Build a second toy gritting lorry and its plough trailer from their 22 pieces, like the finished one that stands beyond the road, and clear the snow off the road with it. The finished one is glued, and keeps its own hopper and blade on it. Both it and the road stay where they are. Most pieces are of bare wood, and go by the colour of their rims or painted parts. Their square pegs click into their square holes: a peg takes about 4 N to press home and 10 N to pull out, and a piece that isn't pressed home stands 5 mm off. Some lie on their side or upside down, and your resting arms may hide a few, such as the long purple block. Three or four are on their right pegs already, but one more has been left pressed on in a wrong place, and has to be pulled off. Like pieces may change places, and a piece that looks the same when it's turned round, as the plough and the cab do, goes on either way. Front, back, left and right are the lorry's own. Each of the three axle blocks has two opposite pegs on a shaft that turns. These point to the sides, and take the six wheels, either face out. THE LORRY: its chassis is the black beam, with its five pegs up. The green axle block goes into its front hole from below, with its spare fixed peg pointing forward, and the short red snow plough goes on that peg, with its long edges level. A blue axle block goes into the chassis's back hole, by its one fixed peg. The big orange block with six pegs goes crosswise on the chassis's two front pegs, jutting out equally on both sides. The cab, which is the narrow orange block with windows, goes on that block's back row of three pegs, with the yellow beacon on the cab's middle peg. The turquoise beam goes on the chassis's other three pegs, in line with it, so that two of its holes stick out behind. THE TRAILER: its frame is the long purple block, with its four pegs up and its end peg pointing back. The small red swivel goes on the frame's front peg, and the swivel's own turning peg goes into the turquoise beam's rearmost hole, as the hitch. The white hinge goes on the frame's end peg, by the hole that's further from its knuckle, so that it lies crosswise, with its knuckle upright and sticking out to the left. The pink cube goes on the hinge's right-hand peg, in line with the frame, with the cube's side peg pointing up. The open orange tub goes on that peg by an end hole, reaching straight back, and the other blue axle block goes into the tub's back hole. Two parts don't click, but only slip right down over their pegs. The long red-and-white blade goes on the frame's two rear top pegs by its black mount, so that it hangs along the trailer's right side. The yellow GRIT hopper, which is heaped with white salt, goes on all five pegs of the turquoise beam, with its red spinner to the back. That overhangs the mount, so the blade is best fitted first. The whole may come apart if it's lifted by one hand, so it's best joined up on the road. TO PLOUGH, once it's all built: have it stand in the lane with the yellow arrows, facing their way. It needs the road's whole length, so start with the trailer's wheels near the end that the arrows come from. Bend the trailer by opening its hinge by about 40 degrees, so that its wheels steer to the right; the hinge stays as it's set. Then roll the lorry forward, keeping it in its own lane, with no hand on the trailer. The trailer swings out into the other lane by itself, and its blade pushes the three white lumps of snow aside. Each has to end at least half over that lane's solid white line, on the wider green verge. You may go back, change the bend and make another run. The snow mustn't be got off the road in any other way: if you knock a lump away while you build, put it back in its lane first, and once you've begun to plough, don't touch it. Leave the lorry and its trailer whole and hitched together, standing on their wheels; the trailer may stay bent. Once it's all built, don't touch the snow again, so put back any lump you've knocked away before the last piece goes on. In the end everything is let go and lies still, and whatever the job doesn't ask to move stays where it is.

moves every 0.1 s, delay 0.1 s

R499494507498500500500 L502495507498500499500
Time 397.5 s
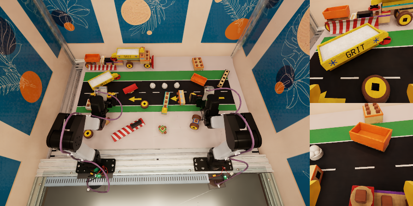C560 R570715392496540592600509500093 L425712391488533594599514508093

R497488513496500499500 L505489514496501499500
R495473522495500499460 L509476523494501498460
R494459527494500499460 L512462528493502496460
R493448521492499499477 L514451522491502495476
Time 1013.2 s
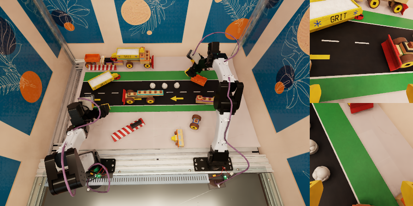C560 R554702434439567543547487587087 L424710370526550582594469489091

R533518479490501502500 L510501501488492491500
R540519477489502502500 L509501501487490491500
R540520476488503502500 L506502500486489492500
R532520475488501503500 L504504500486489493500
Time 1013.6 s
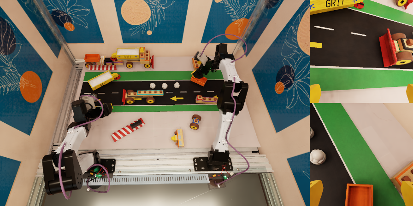C560 R568704432442569543551489585087 L429711369526559577592462498091

R518519476489500503500 L501504500489490494500
R511520477489499504500 L500506499489490495500
R508520478489499504500 L500508499488490495500
R508519479490499505500 L500507500489490496500
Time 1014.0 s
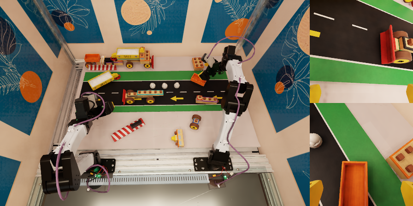C560 R575706429443570542552491585087 L430712368524566571590458508091

R509520480490500505500 L500506501490490496500
R507520481490500505500 L499505501492491497500
R502518482490499505500 L498503502494493498500
R496519485490499505500 L498503502494492498500
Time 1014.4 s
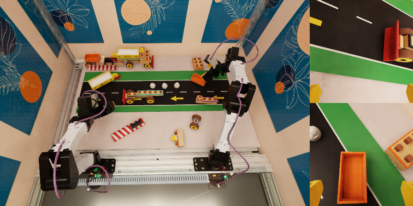C560 R579707428444571543554492584087 L431713367521571567589457517091

R493522486490499505500 L498504502492491498500
R492524488491499505500 L499505502491490498500
R491527488490499505500 L498505502490489498500
R491527488490499505500 L497505502492490498500
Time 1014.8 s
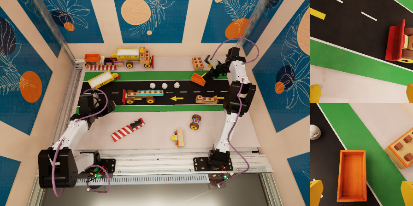C560 R579708427443571542553493584087 L431714367518576563587458525091

R493524489491500505500 L497504502494493499500
R494524489491500505500 L497503502497495499500
R494524490491500505500 L498502502498496500500
R494521491492500505500 L498501503499497500500
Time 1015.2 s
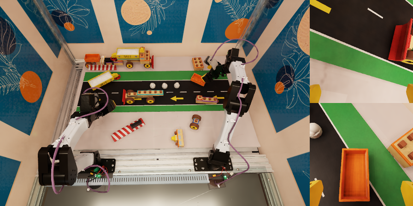C560 R579709427443571541553494584087 L431715367516578560586458531092

R494520491492500505500 L498501504
R494520491492500505500 L498500504
R494521491492500505500 L498500505
R494520491492500505500 L498500505
R494521491492500505500 L498500505
R494521491492500505500 L498500505
R494521491492500505500 L498500505
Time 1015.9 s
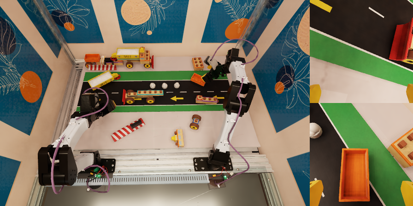C560 R579709427443571541553494584087 L431715367516579560585459531092

R494521491492500505500 L499500504
R493521491492499505500 L499499503
R495518492493500504500 L500499503
R496516494494500503500 L500499503
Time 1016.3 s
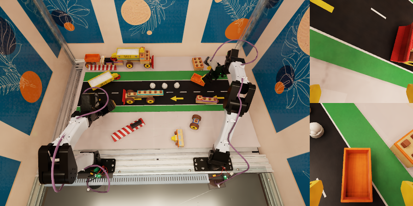C560 R578710426442571540553496585087 L431715367515579559585459533092

R497515494494500503500 L500499503
R497514495494500503500 L500498503
R497514495494500503500 L500498503
R497514496494500502500 L500498503
R497514496494500502500 L500498502
R497514496494500502500 L500498502
R497513496494500502500 L500498502
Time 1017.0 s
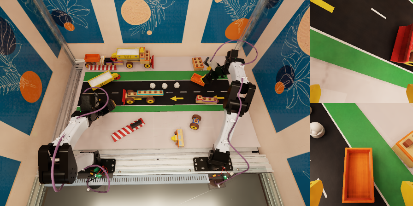C560 R578710426442571539553497585087 L430715367515579559585459533092

R497513496495500502500 L500498502
R498510496495500502500 L500499502
R497506497496500502500 L500498502
R494510498496500502500 L500501501496494500500
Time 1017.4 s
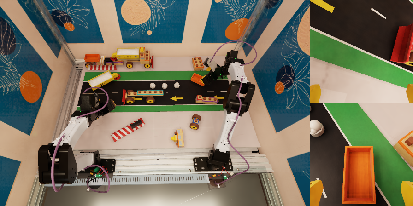C560 R578712426441571539553498585087 L430715367515579559585459533092

R492513501497500502500 L499504500490488500500
R491514500497500502500 L497507498486483501500
R491514500497500502500 L493512493483479502500
R493513500497500501500 L489514490482477504500
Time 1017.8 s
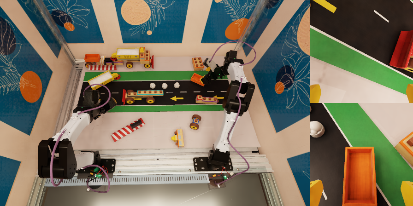C560 R577713426441571538553499585087 L431715369508584554580462546092

R495511500497500501500 L487515489482476506500
R496511499497500501500 L485513489483475508500
R496511499 L483513488484475510500
R497510500 L481512488485474511500
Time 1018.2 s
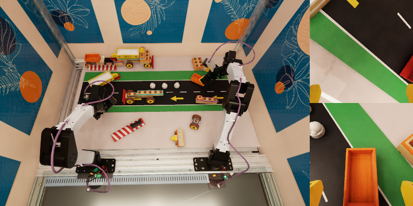C560 R577713426441571538553499585087 L429718370493591541570475567092

R497510500 L479511488486474513500
R497510500 L478510489487474515500
R496509500 L478508489488475516500
R496508500 L477507490490475518500
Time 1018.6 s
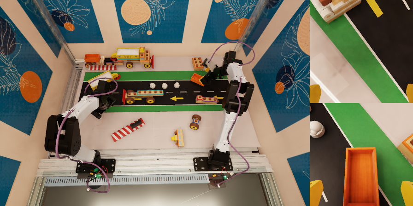C560 R577714426441571537553500584087 L426720371476593529554488583092

R497507500 L476506489491476520500
R498505500 L476505490492477522500
R498505500 L476504491493478523500
R498505500 L476502492495479525500
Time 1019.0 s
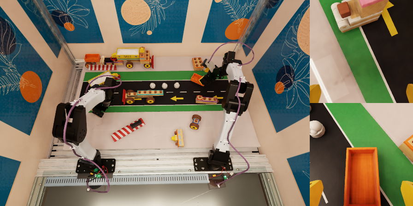C560 R576715426441571537553501585087 L422721374457588518535498594092

R498505500 L476500493496480526500
R498505500 L477499494498482527500
R498505500 L477497496499483529500
R498504500 L479496497500486530500
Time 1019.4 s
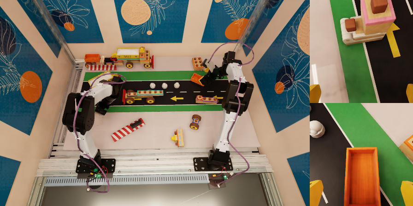C560 R576715426440571537553501585087 L418723378438577510517500599092

R499503500 L480495499500488530500
L483494493498492524500
L482494492498495521500
L482494491497497519500
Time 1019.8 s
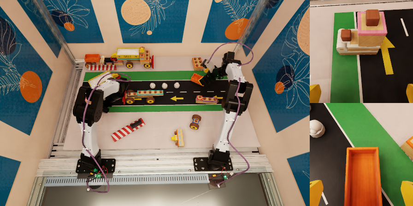C560 R576716426440572536553502585087 L416724381423564507506496600092

L483496493496498517500
L483499491494499514500
L483500489492500511500
L482500488492501509500
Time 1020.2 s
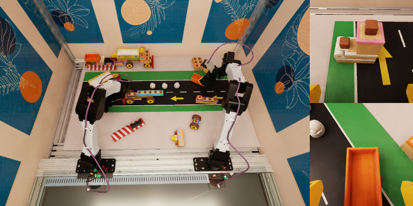C560 R576716426440572536553502585087 L414724383418557508504493600092

L484501487491501508500
L484503487491501507500
L484504486491501507500
L485504486491501507500
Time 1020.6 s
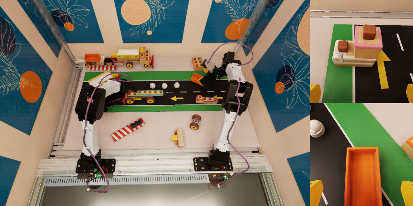C560 R576716426440572536553502585087 L413723383418556508504491600092

L486504485490501507500
L486503486490501506500
L487503485490501506500
L487503485490501506500
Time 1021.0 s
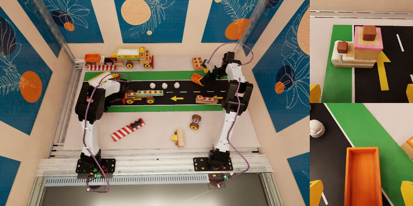C560 R576716426440572536553502585087 L412724384418556508504491600092

L488503485490501506500
L488503485490501506500
L488503485490501506500
L488503485490501506500
L488503485490501506500
L489502487491501506500
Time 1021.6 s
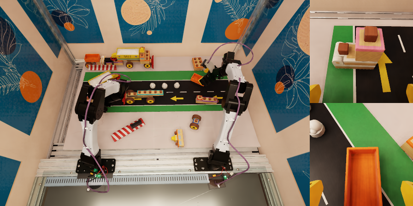C560 R576716426440572536553502585087 L411724382417555507504494600092

L493501491493501504500
L496500493494501503500
L497501493495500502500
L497501493495500502500
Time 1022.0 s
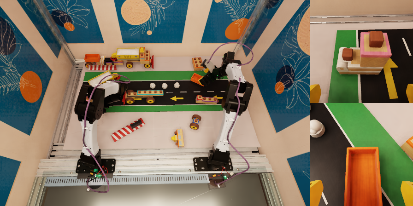C560 R576716426440572536553502585087 L410724382416553507505496600092

L497501493495500502500
L497501493495500502500
L497501493495500502500
L498501493495500502500
L498501493495500502500
L498501493496500501500
L498501494496500501500
L498501495496500501500
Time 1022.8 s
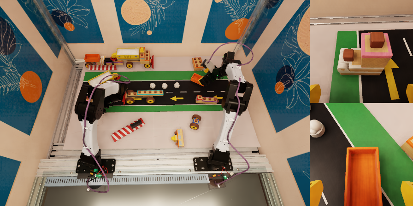C560 R576716426440572536553502585087 L410724381415553506505497600092

L498500496497500501500
L498500496497500501500
L499500496497500501500
L499500496497500501500
L499500496497500501500
L499500496497500501500
R495507504 L494504497497500502500
R490513507501499499500 L490507499497500504500
R490513508 L491507499498500503500
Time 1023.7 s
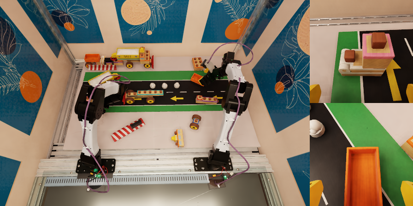C560 R575717426440572536553503585087 L408725380414551505505499600092

R488513509 L491507501
R490512509 L492506503
R492511508 L493505505
R493512507 L494505506504500500500
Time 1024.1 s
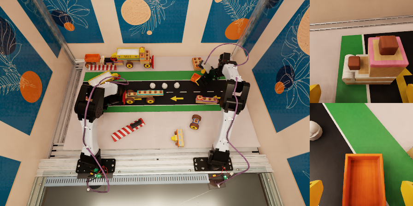C560 R571720428439571535552502585087 L405727379413549502505504600092

R494512506 L496504507504501499500
R495513505 L496504507504501499500
R495513504 L496504506504501499500
R495514504 L497503507505500499500
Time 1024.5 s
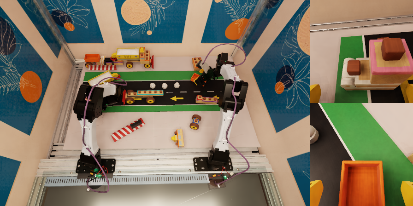C560 R569722430439571536552501585087 L403728379413549502505504600092

R495514504 L497502507505500499500
R497512503 L498501507505500499500
R499510502 L499501507505500499500
R500507501500501497500 L500500506505501500500
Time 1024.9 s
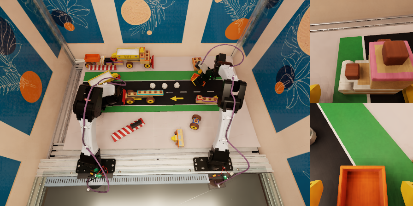C560 R568724431439570536552502585087 L402729379413550502505504600092

R501506501501501497500 L501500506504501500500
R501507501500501497500 L501500506504500499500
R501507500500501497500 L501499507505500499500
R501507500 L501499507505500499500
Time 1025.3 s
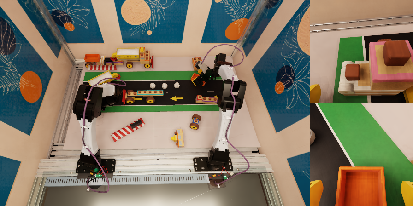C560 R568724431439570536552502585087 L402729379413549502505504600092

R501507500 L501499507505500499500
R501507500 L501499506505500499500
R501507500 L501499507505500499500
R501507500 L501499506504500499500
R501507499 L501499505504500499500
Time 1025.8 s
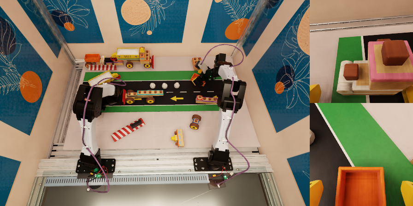C560 R568724431439571537552501585087 L402729380413549503505503600092

R501507498 L501499505504500499500
R501504499 L501499505504500499500
L501499505503500499500
L501499504503500499500
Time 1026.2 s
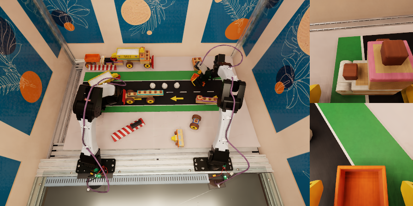C560 R568725431440572536553501585087 L402729380413550503505503600092

L501499504503500499500
L501499504503500499500
L501499504503500499500
L501499504503500499500
L501499504503500499500
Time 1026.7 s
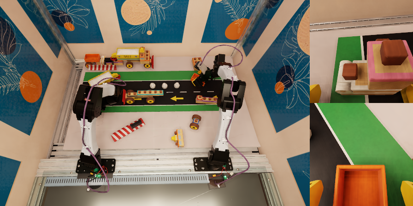C560 R568725431441572536553501585087 L402729380413550503505502600092

L501498503
L501498502
L501498502
L500498502
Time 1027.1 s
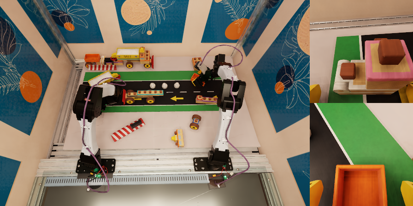C560 R568725431441572536553500585087 L402729380413550504505501600092

L500498502
R500500499500500500460 L500498502502500500460
R500500499500500500460 L501498501502500500460
R500500499500500500460 L501498501502500500460
R499500499500500500460 L501498501501500500460
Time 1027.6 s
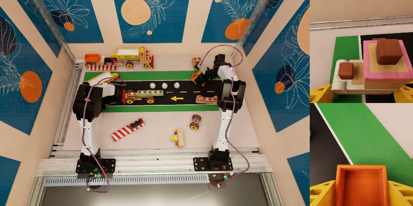C560 R568726431441572536553500585051 L402729381413550504505501600063

R500500499500500500460 L501498501501500500460
R500500499500500500460 L501498501501500500460
L501498500
L501498500
L501498501
L501498500
L500498501
L501498501
L501498501
L501498500
L501498501
L501498501
L501498501
L501498501
L501498501
L500498500
L501498501
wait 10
R500491499 L500489500
R500482499 L500480500
R497470495498501502490 L505472504501503499490
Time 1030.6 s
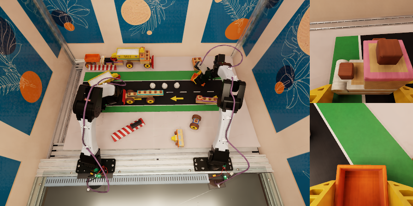C560 R568726431441572537553501585051 L402729380413550504505501600063

R494458492496503503490 L510465508501506498490
R488448486492506507490 L521468515500513498490
R483439480489508510490 L531475520498520498490
R479431475487510512490 L539482523497525498490
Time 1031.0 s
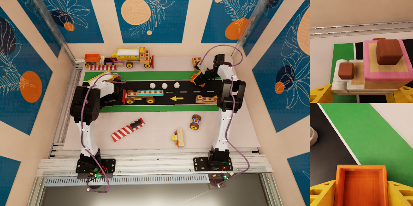C560 R566723428440573531557512581051 L407720384415551513514499599063

R477428472486511513490 L541485525498527498490
R476431468484511515490 L541487524499527499490
R475437464482511516490 L541487524499527499490
R481452470486508513490 L530491518500520499490
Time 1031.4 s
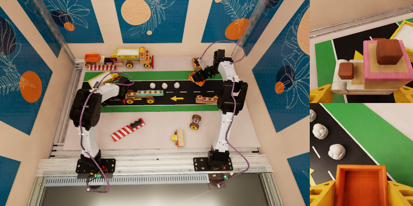C560 R560710421437572528564528572051 L419715390421551534539501592063

R482454468485508513490 L531490517501520499490
R481453465484509513490 L535488518501522500490
R483456471488507512490 L531490515501518499490
R481451468487507512490 L536487516502520499490
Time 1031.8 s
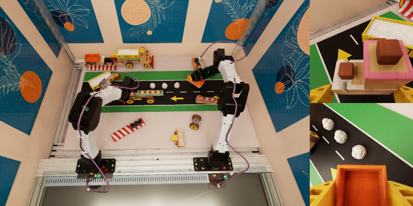C560 R556704414434571522567544560051 L428712393427550547556504583063

R480448466486508513490 L539485516502522500490
R484455470488507511490 L532488512502518499490
R483454466486507512490 L538485513503520500490
R482452463484508512490 L541484513504522500490
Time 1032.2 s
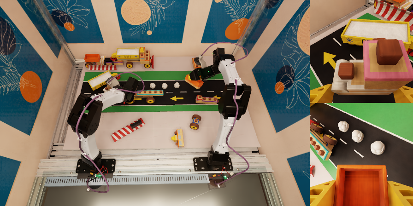C560 R553697408431569519568555548051 L436708395434547558568506573063

R484458468487507511490 L534487511503519500490
R483455464486507511490 L539484511504521500490
R482453461484508512490 L542480511505522501490
R486458467487506510490 L536484509505519500490
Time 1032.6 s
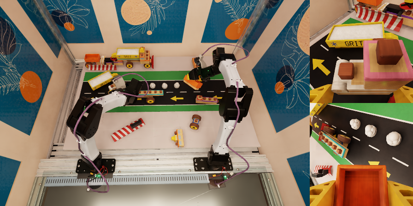C560 R549691401428567515568565533051 L445706396442544569580511560063

R485456463485507511490 L542481508506521501490
R484455460483508511490 L544479507506522503490
R486461465486507510490 L537482506505518501490
R485458461485507510490 L541478505506520502490
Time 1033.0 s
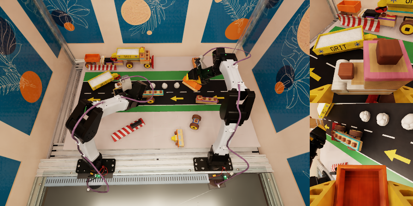C560 R546685393425565511566573518051 L455702396452540578588517545063

R484457458482508511490 L543476503507522503490
R483457454480509511490 L550475499508525505490
R482456452479509511490 L556473497509527506490
R481464455484507509490 L555472496510527507490
